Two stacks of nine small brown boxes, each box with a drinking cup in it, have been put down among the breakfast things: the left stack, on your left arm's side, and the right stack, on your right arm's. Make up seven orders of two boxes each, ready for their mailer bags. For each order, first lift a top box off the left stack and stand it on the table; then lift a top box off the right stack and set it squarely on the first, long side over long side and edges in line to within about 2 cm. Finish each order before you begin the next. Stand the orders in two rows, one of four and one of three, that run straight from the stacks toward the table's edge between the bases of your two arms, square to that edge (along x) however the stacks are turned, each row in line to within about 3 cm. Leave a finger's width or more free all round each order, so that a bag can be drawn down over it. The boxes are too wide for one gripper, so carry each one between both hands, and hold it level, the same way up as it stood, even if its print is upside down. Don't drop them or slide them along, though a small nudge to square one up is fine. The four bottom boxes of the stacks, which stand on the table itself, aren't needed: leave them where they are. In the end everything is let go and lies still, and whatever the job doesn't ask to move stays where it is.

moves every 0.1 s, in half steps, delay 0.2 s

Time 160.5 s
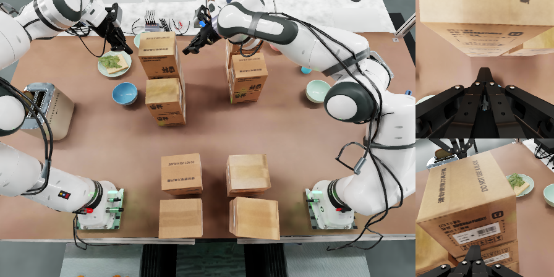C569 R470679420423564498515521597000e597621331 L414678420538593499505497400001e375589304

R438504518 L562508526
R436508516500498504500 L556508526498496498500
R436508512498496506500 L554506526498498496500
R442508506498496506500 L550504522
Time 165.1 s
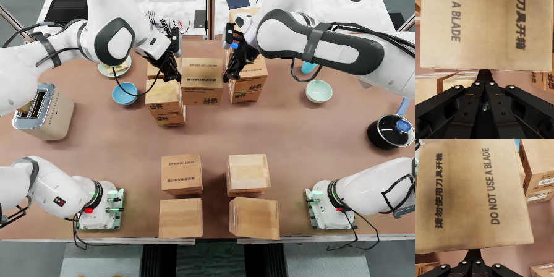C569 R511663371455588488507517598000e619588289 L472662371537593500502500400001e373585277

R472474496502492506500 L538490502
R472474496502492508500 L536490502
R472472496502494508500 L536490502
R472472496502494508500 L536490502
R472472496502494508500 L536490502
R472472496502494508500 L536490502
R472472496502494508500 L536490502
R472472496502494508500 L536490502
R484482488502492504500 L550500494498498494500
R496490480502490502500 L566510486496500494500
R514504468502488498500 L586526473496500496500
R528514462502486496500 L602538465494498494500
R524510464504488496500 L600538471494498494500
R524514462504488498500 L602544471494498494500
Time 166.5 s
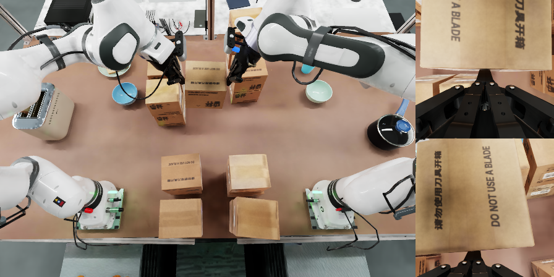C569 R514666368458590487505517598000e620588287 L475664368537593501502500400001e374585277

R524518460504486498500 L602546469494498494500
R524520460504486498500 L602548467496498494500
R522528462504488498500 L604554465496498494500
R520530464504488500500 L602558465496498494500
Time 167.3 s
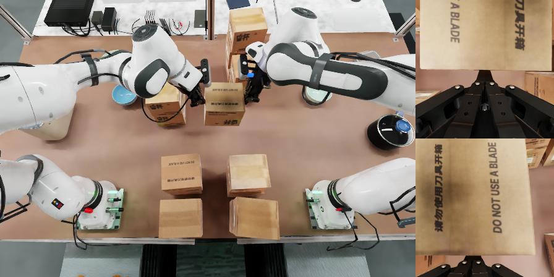C569 R532683357470594483500518598000e624586278 L493682357536593499502498400001e381586283

R500532466504496514500 L592564471498498494500
R496532464502496516500 L590568471
R492530464502496518500 L588566471
R490532464502496518500 L586570471
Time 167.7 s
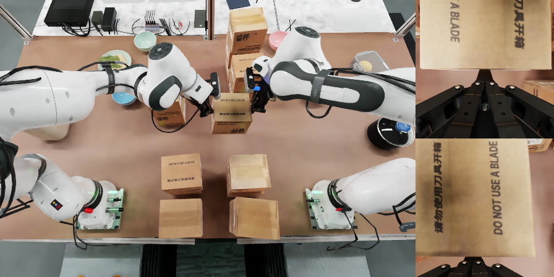C569 R540694352473595484499517599000e626586274 L501692352537593498502497400001e387587288

R488534466502496516500 L586572471
R486532466504496516500 L584572473
R480538466504496514500 L582574473
R476542464504496514500 L580576471
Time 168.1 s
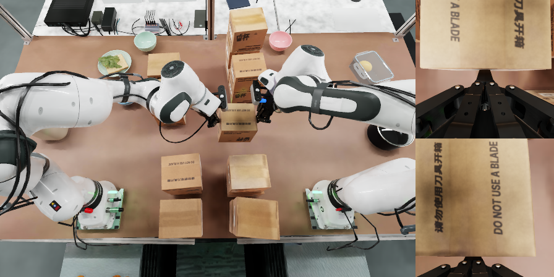C569 R547705347472594483499517598000e627586272 L507703346537593498502497400001e393589292

R472542466502496514500 L578576471
R464546466502496512500 L572578472
R458552468500496512500 L568580472
R450556470500494512500 L564578474
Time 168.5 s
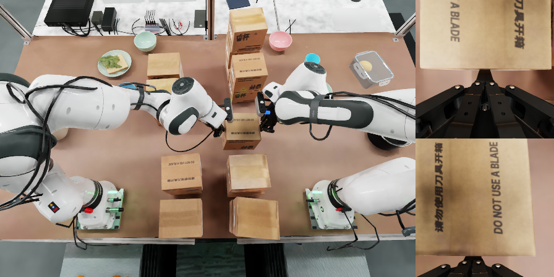C569 R552716341472594484499517599000e627586272 L513715341537593498502497400001e400593297

R444540480500494512500 L558556484
R438538484498494510500 L552550486
R432532486498496510500 L548542490
R428530488500496512500 L546538492
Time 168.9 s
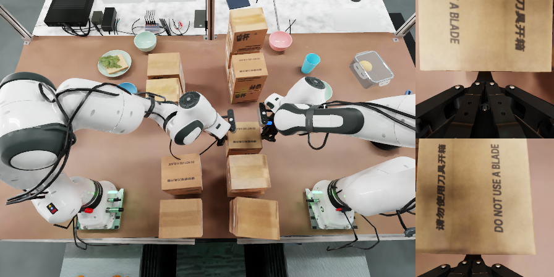C569 R555726336472595484498516599000e626586274 L516726336537593498502497400001e406597301

R428522490500496512500 L546532494
R428518494500496512500 L546528498502498494500
R426512496498496512500 L546524500502498494500
R426508498498494512500 L544520504502498494500
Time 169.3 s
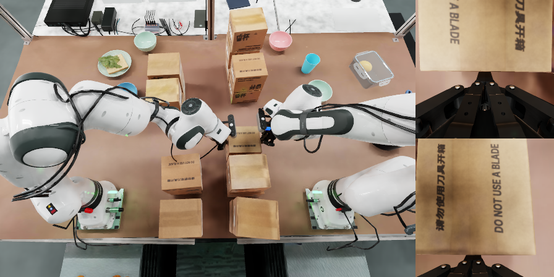C569 R556732333472595484499516599000e623586278 L516732333536593497502496400001e409600302

R426502500498494512500 L544514504502498494500
R424502503500496512500 L544514506502498494500
R424502503500496512500 L546514506
R422504503500496512500 L546516506
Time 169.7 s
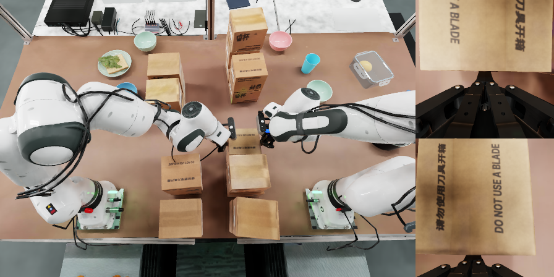C569 R556736333472595484498516599000e622587280 L517736332537593497502496400001e411601304

R424504503498496510500 L546514506
R424500505498496510500 L546510506
R426496504498496510500 L548504506
R426496504498496510500 L548502506
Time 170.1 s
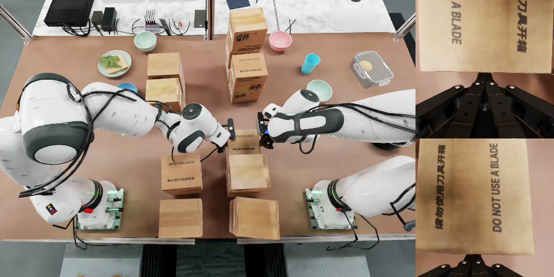C569 R556737332472595484498516599000e621587282 L516738332537593497503496400001e412602304

R426496502498496512500 L550500508
R426496502498496512500 L548500508
R426496502498496510500 L548500508
R426494502498496510500 L548500508
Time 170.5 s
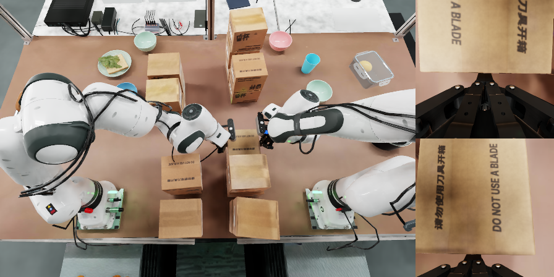C569 R556737332472595485498516599000e620587282 L517738332537593497503496400001e413602304

R426494502498496510500 L548500508
R426494502498496510500 L548500508
R426494502498496510500 L548500508
R426494502498496510500 L548500508
R426494502498496510500 L548500508
R448500500498496506500 L524508506500500500500
R470504498496496504500 L500518504498500506500
R490494498496496504500 L480506504
R508482500496496504500 L462496504
R512452504498496504500 L456466504
R510420508498496506500 L456436504
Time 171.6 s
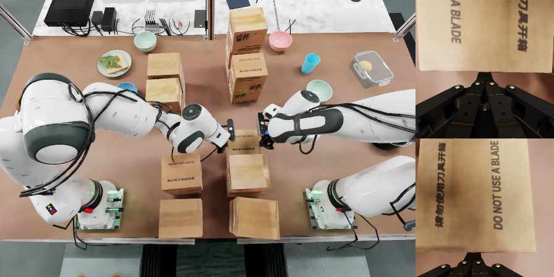C569 R557738332472595484499516599000e621587282 L516739332536593497503496400001e412602304

R508382534500496506500 L460398522
R506358554 L462376538
R511346590 L460364570500500500500
R511344620 L459366596500500498500
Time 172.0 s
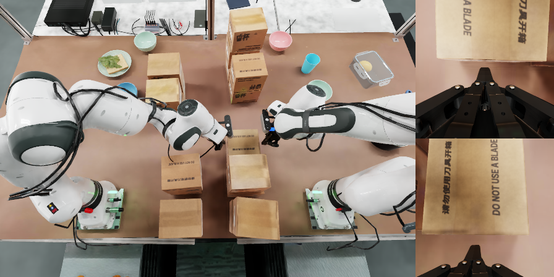C569 R561731334472594482497518598000e625586276 L513731335536593498504496400001e407598302

R511354646502500504500 L463378618500496490500
R511366660502500504500 L469390628502494486500
R511382670504500504500 L481402638502492480500
R509394676504500504500 L489410640504490476500
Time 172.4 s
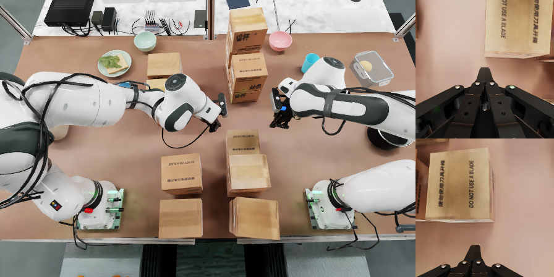C569 R568709351472595486498514599000e630586268 L506709353541591503507500400001e396592297

R505408684506498502500 L501418646504490472500
R503418692508496502500 L509424652506488470500
R499430700508494504500 L521432660508488468500
R497438706510494504500 L531442668508486466500
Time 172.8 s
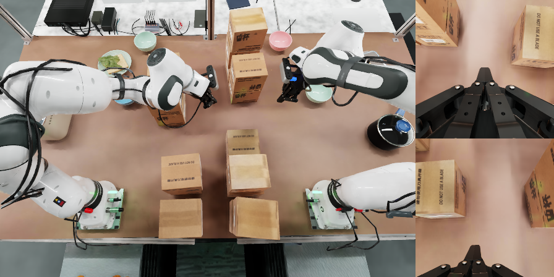C569 R573695371471595492500508600000e630586272 L503698372550586509514502401001e392591298

R493448710510492504500 L543456676508486466500
R489454714512492504500 L551468684508488466500
R481458716512490504500 L553474688506488470500
R477460718512490502500 L555474694506490470500
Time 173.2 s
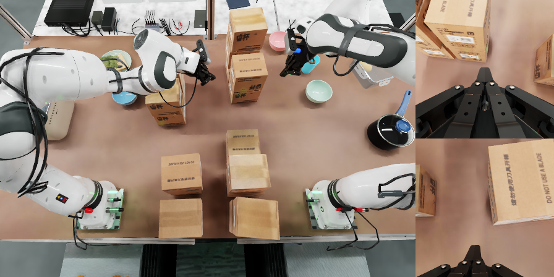C569 R576686397470596500502500600000e628587287 L503687395562576519523506403001e391592304

R469464718512490502500 L553474696504492476500
R463468720512490502500 L551474698502496480500
R455478706508492504500 L547482686500500486500
R449488694506492502500 L541492676498502492500
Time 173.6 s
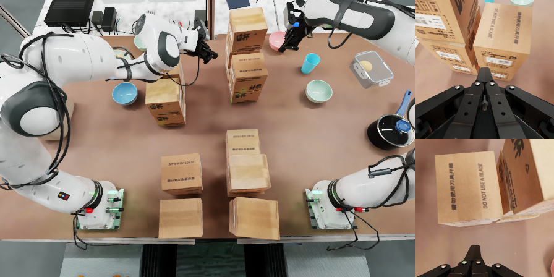C569 R575679425470595508501492600000e625592305 L507681420569568526530507405001e395600317

R449500660504494502500 L533502646
R449508630504494502500 L533510620
R457508588 L531516576
R464504554 L526516546
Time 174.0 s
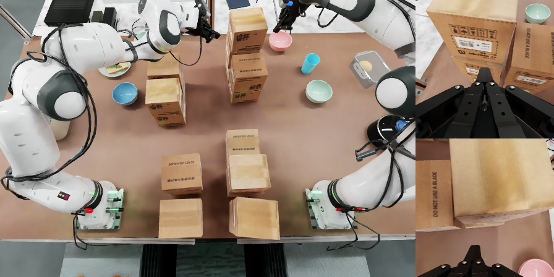C569 R571677448468594511499488599000e622603323 L510677443571564527531506405001e398611329

R470500532 L522518524
R476496520 L514516514
R478496516 L510516512496504504500
R480500516 L506518512496502504500
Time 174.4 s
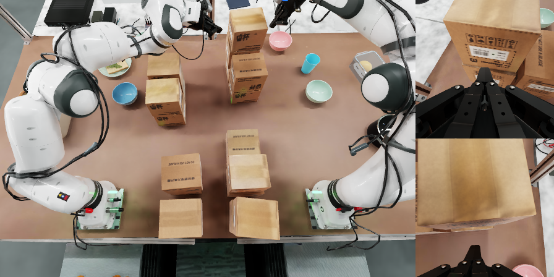C569 R569678455468594512498487599000e621609331 L512677449573563527531506405001e401617334

R482498520 L504516514
R486492522 L506508514
R492484520 L506502508
R498478514 L504496504
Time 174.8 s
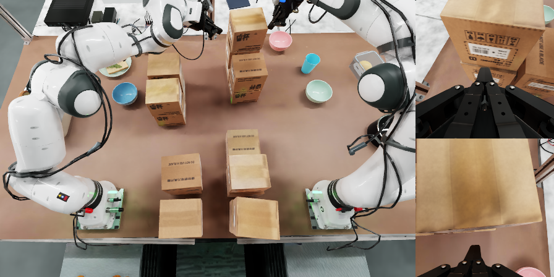C569 R567680455468594509497489599000e620611332 L512679449572565526530504405001e402619335

R502480508 L500494500
R504486502 L498494498
R504494498 L496496496
R502500496 L496498496
